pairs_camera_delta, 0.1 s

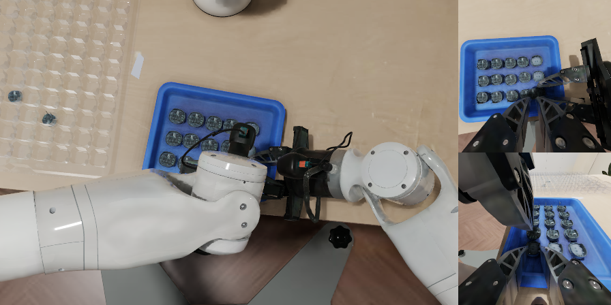R 32 34 861, -80 1 60, 12 -98 18, 25. L 8 33 818, 7 -9 99, 97 24 -4, 8. Camera 869, 2 -18 -98

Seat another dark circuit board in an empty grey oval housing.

R: position x=+0 y=+0 z=+0 grip=-4 | L: position x=+4 y=+3 z=+3 rotation rx=+0.1 ry=-0.2 rz=+0.0 grip=-4
